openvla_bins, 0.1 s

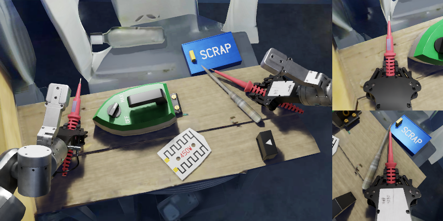R 220 -47 1118, -62 -5 78, 44 -85 29, 21. L -219 43 1081, 7 -27 96, 99 11 -4, 21. Camera 1119, 0 -33 -95

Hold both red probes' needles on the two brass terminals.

128 128 128 128 128 128 0 128 127 127 129 128 128 0
